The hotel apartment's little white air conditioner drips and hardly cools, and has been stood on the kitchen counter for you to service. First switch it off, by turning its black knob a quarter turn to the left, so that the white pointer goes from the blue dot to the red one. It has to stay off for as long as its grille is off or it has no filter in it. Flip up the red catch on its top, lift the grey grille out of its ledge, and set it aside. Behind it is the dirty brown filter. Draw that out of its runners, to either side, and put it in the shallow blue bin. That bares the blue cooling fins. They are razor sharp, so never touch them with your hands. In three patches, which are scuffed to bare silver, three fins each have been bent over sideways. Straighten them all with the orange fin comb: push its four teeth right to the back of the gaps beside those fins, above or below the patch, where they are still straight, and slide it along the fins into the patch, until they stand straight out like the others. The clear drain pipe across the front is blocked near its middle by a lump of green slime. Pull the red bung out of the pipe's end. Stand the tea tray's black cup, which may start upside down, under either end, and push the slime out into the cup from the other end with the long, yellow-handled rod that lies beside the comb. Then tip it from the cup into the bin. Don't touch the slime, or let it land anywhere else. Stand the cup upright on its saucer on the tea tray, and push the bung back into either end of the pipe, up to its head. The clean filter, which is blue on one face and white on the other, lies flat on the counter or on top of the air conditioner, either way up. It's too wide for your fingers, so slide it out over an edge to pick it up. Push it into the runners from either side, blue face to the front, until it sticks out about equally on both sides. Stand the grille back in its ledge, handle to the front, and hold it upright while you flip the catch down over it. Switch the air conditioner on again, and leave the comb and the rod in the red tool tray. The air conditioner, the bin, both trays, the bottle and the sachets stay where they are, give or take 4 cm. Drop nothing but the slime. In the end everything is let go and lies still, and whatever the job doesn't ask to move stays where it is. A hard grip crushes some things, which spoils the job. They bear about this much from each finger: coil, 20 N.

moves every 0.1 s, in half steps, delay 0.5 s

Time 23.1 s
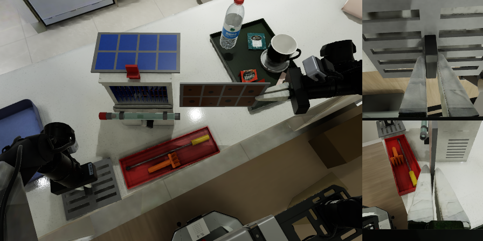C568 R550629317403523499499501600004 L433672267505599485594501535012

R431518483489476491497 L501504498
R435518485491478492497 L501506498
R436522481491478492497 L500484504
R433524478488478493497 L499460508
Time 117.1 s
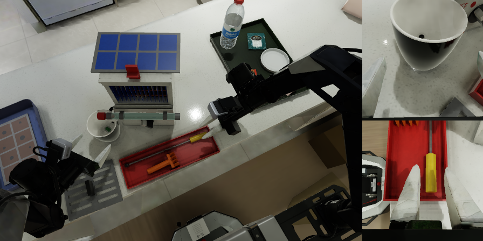C568 R518669306426561471464500593026 L438663299543532584590488458098

L500506496
L502506496
L500506496
L499506497
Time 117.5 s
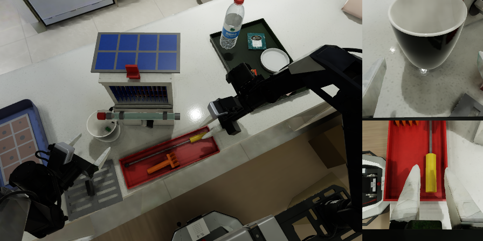C568 R518669306426561471464500593026 L437664299545529585588499453098

L501506498
hold
hold
hold
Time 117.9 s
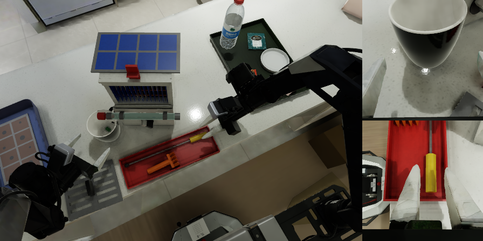C568 R518669306426561471464500593026 L437664298545528585588500453098

hold
L511508524
L522516549
L529520563
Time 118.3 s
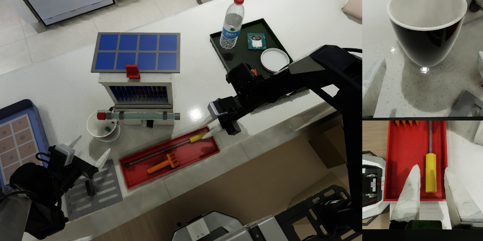C568 R518669306426561471464500593026 L437665298545529585588500453098

L536518562
L527514549
L522510540
L512504523500500500460
L506500511500502500460
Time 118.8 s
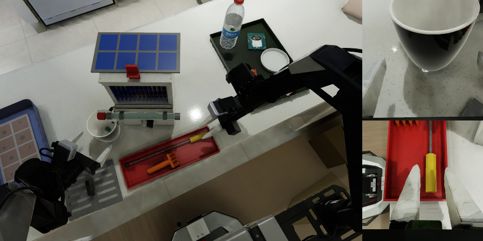C568 R518669306426561471464500593026 L438667303544529585589499455098

L500498504500500500473
L500496504500500500475
L501496503500500500475
L501496503502500501475
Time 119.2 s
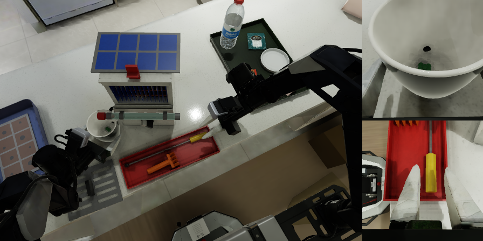C568 R518669306426561471464500593026 L443670311544529585589500454092

L492488494
L482478486
L473480466
L462480453
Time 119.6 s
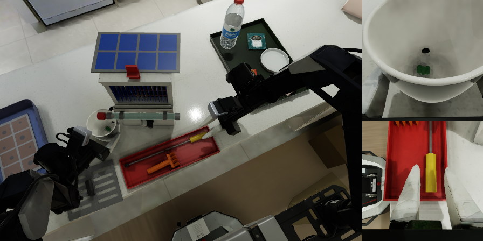C568 R518669306426561471464500593026 L443671312545530584589499454084

L456480446505498502490
L456480446505496502490
L446466474505486502490
L434452502508474501490
L446450514510478502490
L447444521513478506490
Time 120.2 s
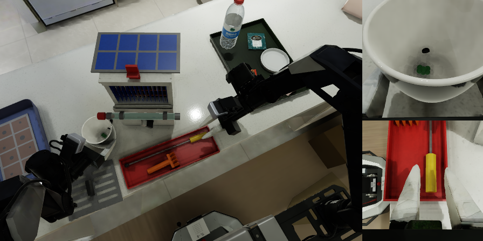C568 R518669306426561471464500593026 L439670305546531584588498453084

L440442528513472506490
L448442530515478506490
L443440530515476505490
L432442531514470504490
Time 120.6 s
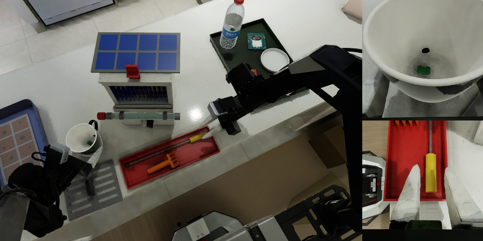C568 R518669306426561471464500593026 L429669300536531588593497463084

L443446525515476506490
L441442525515476506490
L434442526513472506490
L446444524513476506490
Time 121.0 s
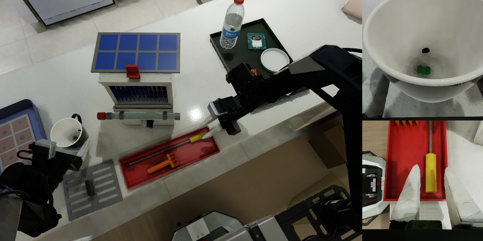C568 R518669306426561471464500593026 L420665303521530593598498479084

L442442523515476506490
L435442524515472505490
L443446521515476506490
L450458515513480506490
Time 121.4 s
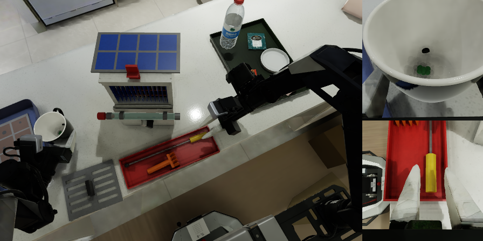C568 R518669306426561471464500593026 L409662307503528596600499498084

L455468513509482504490
L456474511509482504490
L461474509509484504490
L473474508509490504490
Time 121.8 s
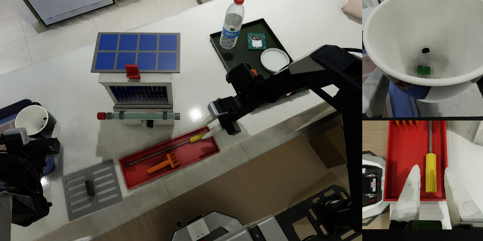C568 R518669306426561471464500593026 L398657310485525596599500516084

L477470507509492504490
L478470506510492502490
L479468504510492502490
L479468504509492504490
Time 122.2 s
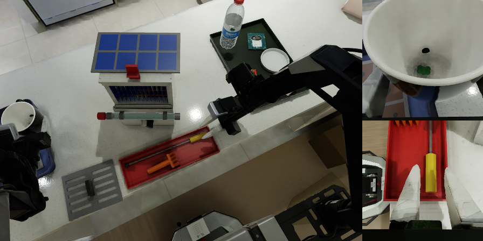C568 R518669306426561471464500593026 L390656312473523593596500528084

L479468504509492504490
L479468504509492504490
L485472504507494503490
L489474504507498503490
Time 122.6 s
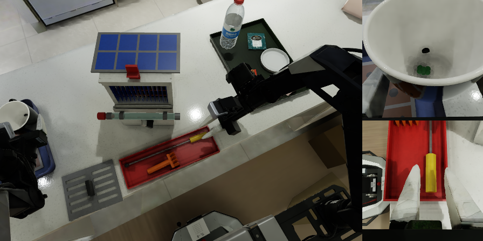C568 R518669306426561471464500593026 L386656312467522592594499534084

L494472504507500503490
L494472504507500503490
L496472505507500503490
L496470505508500506490
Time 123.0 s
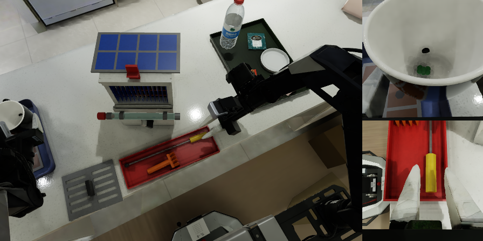C568 R518669306426561471464500593026 L383655312463521590592499538084

L496474505507500505490
L497480503
L497486501
L500488500
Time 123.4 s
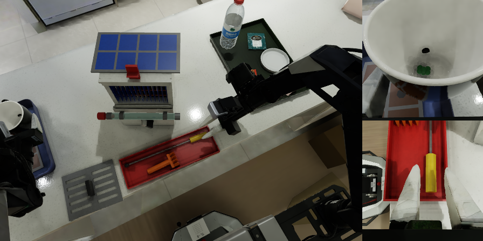C568 R518669306426561471464500593026 L383655312462522590592499539084

L500492500
L502496501
hold
hold
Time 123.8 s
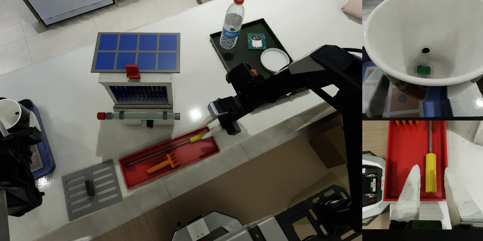C568 R518669306426561471464500593026 L382653313462519591592499539084

L500500500518492458490
L500500500537484416490
L500498500542482403490
L500498500542484403490
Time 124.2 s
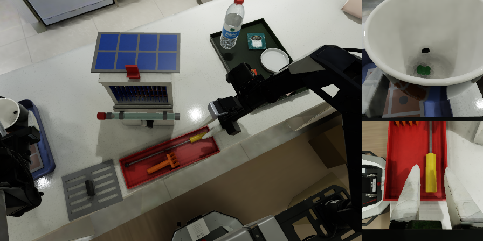C568 R518669306426561471464500593026 L382652313462518591592499539084

L500498500542484403490
L500500500541482402490
L498498499534484417490
L498498499530488432490
L498498499527488438490
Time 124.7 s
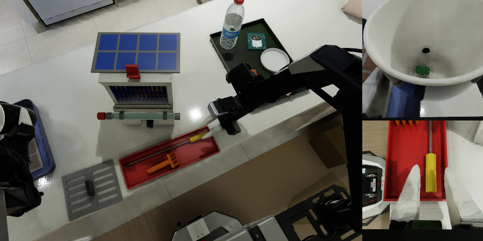C568 R518669306426561471464500593026 L382652313462518591569440541084

L496500498528488436490
L498502499526488435490
L498502499526488435490
L497500501528488436490
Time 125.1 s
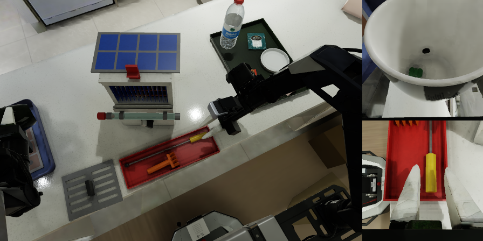C568 R518669306426561471464500593026 L383652313462518591510403524084

L497500501528488436490
L498500499528488436490
L498502499527490438490
L498504499515494465490
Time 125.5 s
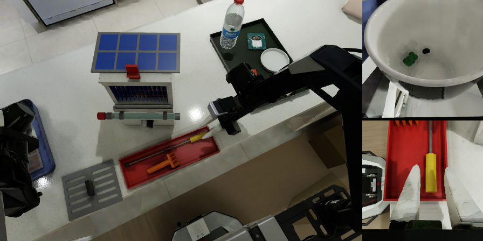C568 R518669306426561471464500593026 L383652313462518591462407503084

L496506498502498490490
L496508498
L498508499
L498506499
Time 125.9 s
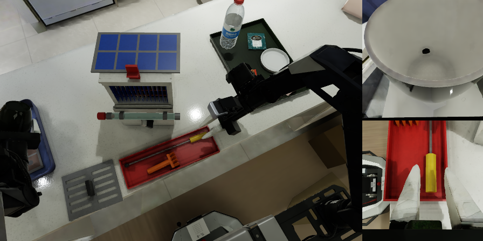C568 R518669306426561471464500593026 L383651313462518591425437481084

L498506499
L498506499
L500506500
L500504500
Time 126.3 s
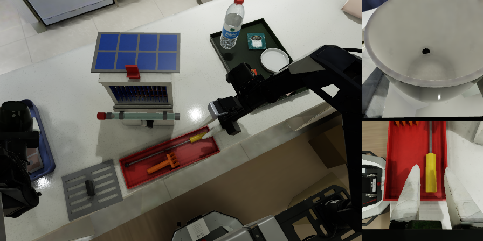C568 R518669306426561471464500593026 L382651313462518591420445477084

L500504500
L500504500
hold
hold
